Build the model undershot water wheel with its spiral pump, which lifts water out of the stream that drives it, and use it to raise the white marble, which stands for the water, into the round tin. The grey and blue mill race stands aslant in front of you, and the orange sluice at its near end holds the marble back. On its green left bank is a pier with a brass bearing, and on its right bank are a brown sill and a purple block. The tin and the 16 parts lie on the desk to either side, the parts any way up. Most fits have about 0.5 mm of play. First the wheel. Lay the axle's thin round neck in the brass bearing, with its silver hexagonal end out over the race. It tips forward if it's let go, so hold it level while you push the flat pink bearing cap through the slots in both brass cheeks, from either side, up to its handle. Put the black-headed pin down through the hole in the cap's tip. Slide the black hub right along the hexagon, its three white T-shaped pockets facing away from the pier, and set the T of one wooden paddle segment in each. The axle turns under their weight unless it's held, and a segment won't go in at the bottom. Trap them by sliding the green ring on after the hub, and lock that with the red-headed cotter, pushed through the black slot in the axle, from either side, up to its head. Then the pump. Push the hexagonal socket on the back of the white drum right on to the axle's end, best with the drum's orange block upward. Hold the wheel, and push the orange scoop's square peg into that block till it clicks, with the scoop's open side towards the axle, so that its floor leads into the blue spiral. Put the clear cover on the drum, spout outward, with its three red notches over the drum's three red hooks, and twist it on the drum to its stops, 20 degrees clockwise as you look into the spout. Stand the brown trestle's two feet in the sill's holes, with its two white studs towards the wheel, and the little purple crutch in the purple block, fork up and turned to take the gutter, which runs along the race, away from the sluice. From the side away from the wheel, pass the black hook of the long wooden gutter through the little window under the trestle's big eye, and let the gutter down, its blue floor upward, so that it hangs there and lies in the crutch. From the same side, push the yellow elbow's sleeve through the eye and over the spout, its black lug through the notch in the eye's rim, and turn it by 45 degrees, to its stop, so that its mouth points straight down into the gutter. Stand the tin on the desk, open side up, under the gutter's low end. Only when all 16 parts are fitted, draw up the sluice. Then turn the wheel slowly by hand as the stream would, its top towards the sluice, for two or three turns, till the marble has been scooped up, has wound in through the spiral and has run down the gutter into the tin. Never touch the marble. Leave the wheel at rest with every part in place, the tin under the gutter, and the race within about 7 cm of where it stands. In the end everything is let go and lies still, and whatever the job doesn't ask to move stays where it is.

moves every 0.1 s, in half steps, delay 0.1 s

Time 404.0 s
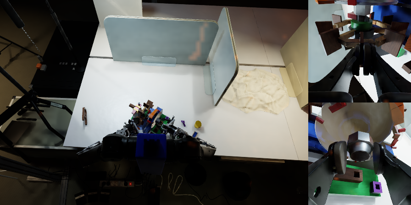C561 R510790374424520561549456575038e576746311 L479781374547544577476590463005e417741303

hold
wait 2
R496500502
R492498504
R488498508
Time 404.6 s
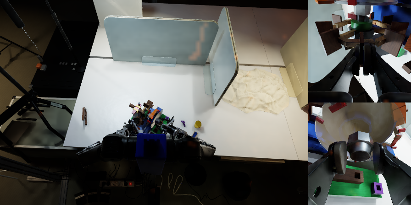C561 R509791375424521561549456575038e575746311 L479781374547544577476590463005e417741303

R488498508
R486498508
R488500506
R490498504
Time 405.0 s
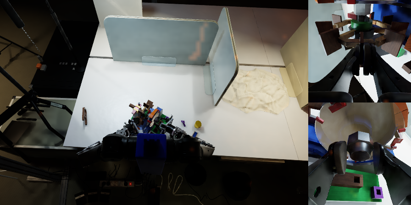C561 R508790376424520562549455575038e574747312 L479781374547544577476590463005e417741303

R490498504
R490498504
R492498504
R490496504
R490496504
R492498504
R492498504
R492498504
R492498504
R490496504
R490496504
R492498504
R492498504
R492498504
R500498498
R510498494
R520498489
R526500487
R518500489
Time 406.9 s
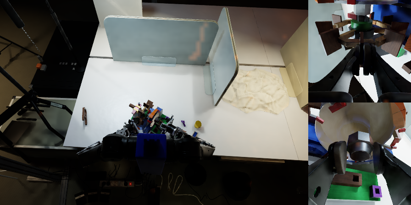C561 R509790376424520561548455575038e575746312 L479781374547544577476590463005e417741303

R508502492
R494500498
R486498502
R490498502
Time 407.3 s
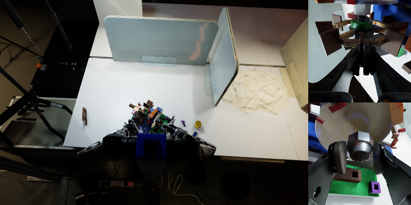C561 R510791375424521561548455575038e576746311 L479781374547544577476590463005e417741303

R494498500
hold
hold
R492496502
R486494504500498504490
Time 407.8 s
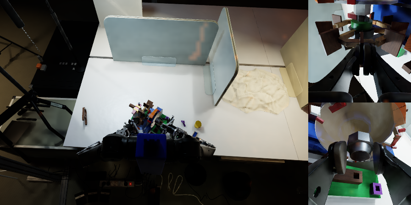C561 R510791375424521562548455575038e575746312 L479781374547544577476590463005e417741303

R482494507
R482496509
R488498504
R494498502
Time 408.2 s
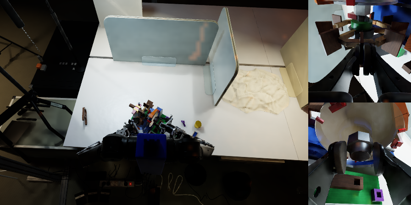C561 R507790376423520561548456575038e573747313 L479781374547544577476590463005e417741303

hold
hold
R500498502494498504490
R502498502488498508490
R504498504488500508490
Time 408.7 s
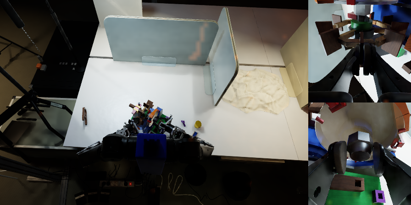C561 R507790376422520559549460578038e573747313 L479781374547544577476590463005e417741303

R506498504490500506490
R504498502484500510490
R504500502478500515490
R502500502474500515490
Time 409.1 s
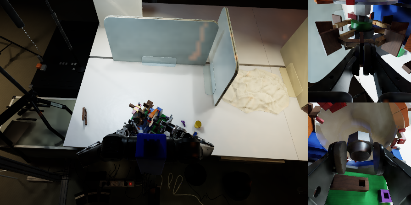C561 R507790376421521558551471581038e573747314 L479781374547544577476590463005e417741303

R500498502475498517490
R500500502475500517490
R500500502475500517490
R500500502474500515490
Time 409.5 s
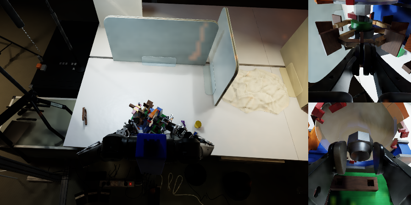C561 R507790376418522553553492585038e573746315 L479781374547544577476590463005e417741303

R500500502476500515490
R500500502484500510490
R500500502494500504490
hold
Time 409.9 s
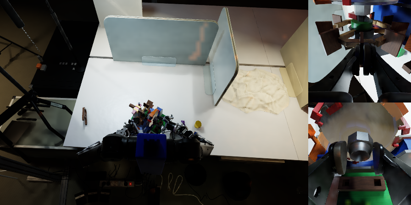C561 R507790376416521550552506585038e573746316 L479781374547544577476590463005e417741303

hold
hold
R500502502498500500514 L500500500500500500514
R500502500498500500510 L500500500500500500512
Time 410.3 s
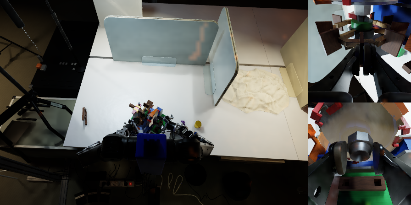C561 R506790376416521550552507585040e574746315 L479781374547544577476590463007e416741302

R522496487500500498507 L487490482500500500509
R543492475 L477480465
R575478472492514498500 L449486466496488492511
R595472469482526499500 L429498478489476482511
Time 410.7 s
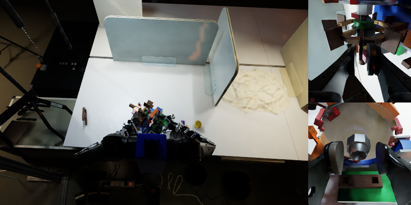C561 R512786375417521552555508583048e579743312 L476778371547542578481591463020e414738300

R607460471476536497500 L410512495485464476506
R613456470472542495500 L402520503483458473500
R613452468472542497500 L398524505481456471500
R613452468472542497500 L398522505483456471500
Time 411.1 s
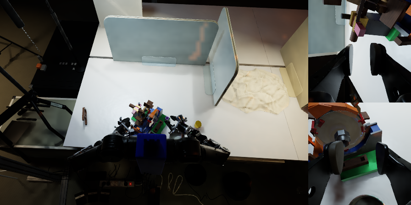C561 R532777373435531570576522561048e591731302 L459780372534542584514586452026e409733295

R613452468470542495500 L398522507483456471500
R611450469470542495500 L400522509483456469500
R609450471470540495500 L400518509483456471500
R607452471470538493500 L400516509483456471500
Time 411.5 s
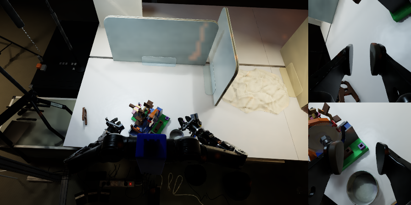C561 R554766369459546579590533528048e601713295 L441784374517547587550572452026e408730292

R589458475476532493500 L400516511485456470500
R571468478480524493500 L400516511485456470500
R535490481486510494500 L400516511485456468500
R521506475486506498500 L400514511485456468500
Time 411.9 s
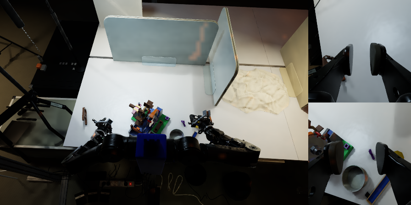C561 R567758369473554580594532510048e605700293 L422788376502554584579551465026e407729292

R515510478490506498500e491526452 L400514513485456470500
R505514480492502500500e489532458 L400512515485456470500
R498510486 L398510517485456468500
R498502496 L399510519485454468500
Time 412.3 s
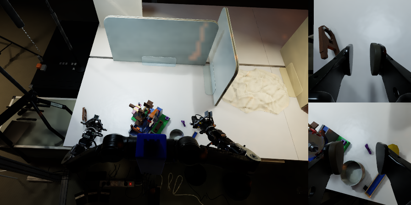C561 R569759367475557578594533506048e604703286 L404793377493565575596526487026e407730295

R498502496e491526480 L401510519485454470500
R498504496e487534474 L403508521487454468500
L421504520491462474500
R498496504 L435500520493470480500
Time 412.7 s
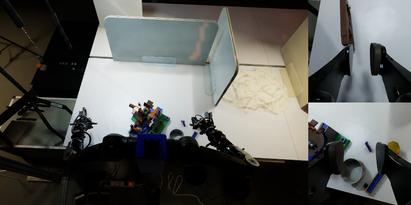C561 R569761365475558577594533506048e602707283 L386796379486575564599505515026e408731301

Re490524484 L466498515498484488500
Re489524482 L484496510500494496500
L500496506
hold
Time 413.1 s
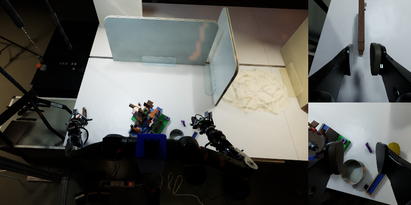C561 R568760366475558578594533506048e601709282 L382795382486577563598500521026e408732306

hold
hold
hold
hold
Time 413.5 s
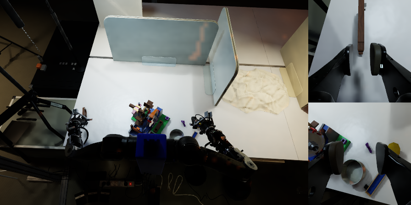C561 R568760366475558577594533506048e601709282 L382795381486577562598500521026e408732306

hold
hold
L494514510
L493528522498500500500
L497530530
